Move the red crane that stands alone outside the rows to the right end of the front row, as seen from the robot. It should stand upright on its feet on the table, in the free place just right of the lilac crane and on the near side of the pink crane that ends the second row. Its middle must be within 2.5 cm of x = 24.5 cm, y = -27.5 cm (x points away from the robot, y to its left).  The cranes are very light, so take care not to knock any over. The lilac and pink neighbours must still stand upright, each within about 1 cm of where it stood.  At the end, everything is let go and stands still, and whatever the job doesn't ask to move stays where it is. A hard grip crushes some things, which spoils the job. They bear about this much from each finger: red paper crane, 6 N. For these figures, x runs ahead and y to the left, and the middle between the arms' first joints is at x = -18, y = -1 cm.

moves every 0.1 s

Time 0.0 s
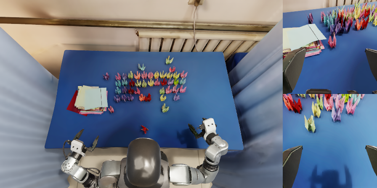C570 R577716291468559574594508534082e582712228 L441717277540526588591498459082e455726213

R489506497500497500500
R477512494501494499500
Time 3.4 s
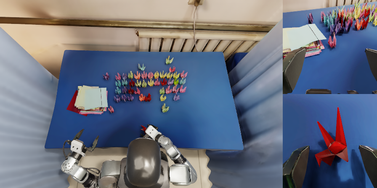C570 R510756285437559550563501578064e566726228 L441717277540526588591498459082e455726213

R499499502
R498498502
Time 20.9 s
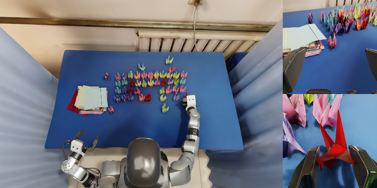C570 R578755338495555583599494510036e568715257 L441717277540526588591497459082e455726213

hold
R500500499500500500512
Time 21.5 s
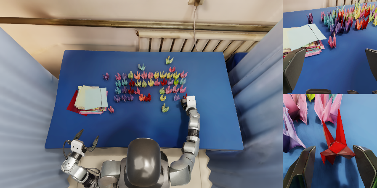C570 R578755336495557582599494510048e569716255 L441717277540526588591497459082e455726213

R502488488
R502484483
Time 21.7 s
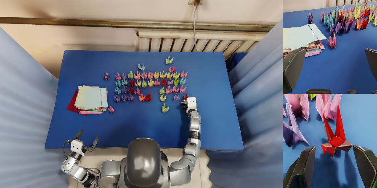C570 R578754333494557582599494511048e571717252 L441717277540526588591497459082e455726213

R501481480
R502477476
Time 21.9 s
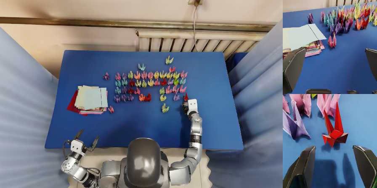C570 R579752328494557582599494511048e573718247 L441717277540526588591497459082e455726213

R502474473
R502480483
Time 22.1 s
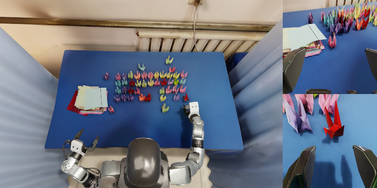C570 R579748324494557582599494511048e574719243 L441717277540526588591497459082e455726213

R501487494
R502495500
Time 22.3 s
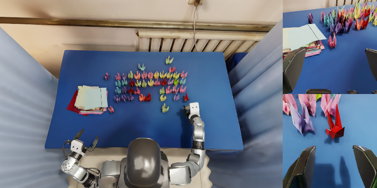C570 R578746323493556582599495511048e575719242 L441717277540526588591497459082e455726213

R503497500
R504498500
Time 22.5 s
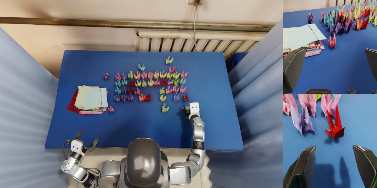C570 R579746323494556583599495511048e575719242 L441717277540526588591497459082e455726213

R504498500
R503499500
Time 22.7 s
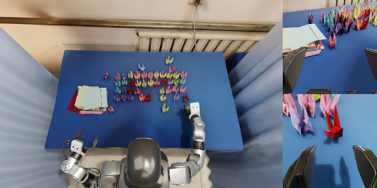C570 R579746323494556583599495511048e575718242 L441717277540526588591497459082e455726213

hold
hold
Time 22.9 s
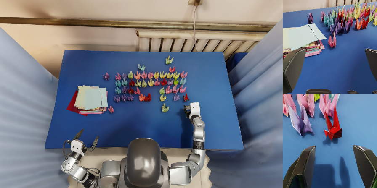C570 R579746323494556583599495510048e575718242 L441717277540526588591497459082e455726213

hold
hold
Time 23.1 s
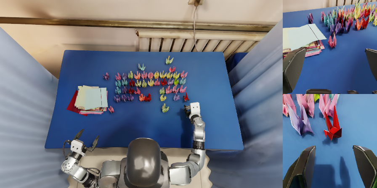C570 R579746323494556583599495510048e575718242 L441717277540526588591497459082e455726213

hold
hold
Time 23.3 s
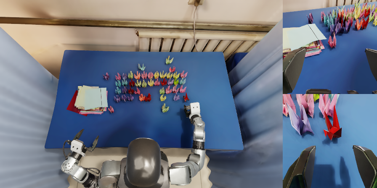C570 R579746323494556583599495510048e575718242 L441717277540526588591497459082e455726213

hold
hold
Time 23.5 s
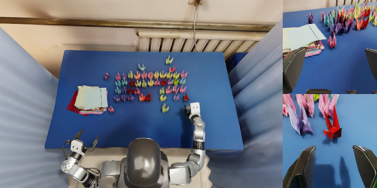C570 R579746323494556583599495510048e575718242 L441717277540526588591497459082e455726213

hold
hold
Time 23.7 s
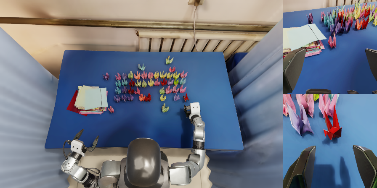C570 R579746323494556583599495510048e575718242 L441717277540526588591497459082e455726213

hold
hold
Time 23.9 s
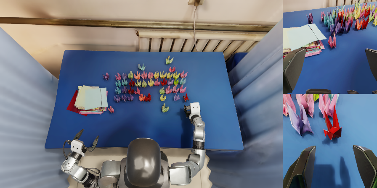C570 R579746323494556583599495510048e575718242 L441717277540526588591497459082e455726213

done
